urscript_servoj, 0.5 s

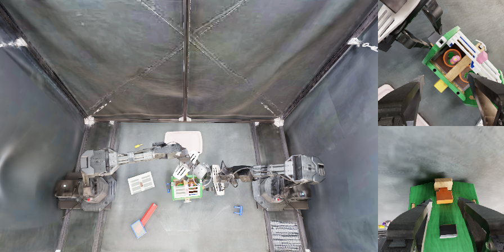R joints -9 -5 48 31 19 139, 23 -109 59, -9 50 -86, -99 -9 4, 35. L joints 14 19 -11 -19 68 54, 50 -32 176, -25 -31 -92, -80 60 2, 61. Camera -208 8 1243, 44 -2 -90, 0 -100 3
servoj([-0.1597, -0.0855, 0.8455, 0.5395, 0.3309, 2.4187]) # right
rq_move(112) # right
servoj([0.2379, 0.3275, -0.1930, -0.3296, 1.1893, 0.9340]) # left
rq_move(1) # left

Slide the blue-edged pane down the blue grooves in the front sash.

servoj([-0.1790, -0.1812, 0.8509, 0.4576, 0.4886, 2.4567]) # right
rq_move(110) # right
servoj([0.0648, 0.2575, -0.1549, -0.2586, 1.2659, 0.7925]) # left
rq_move(0) # left
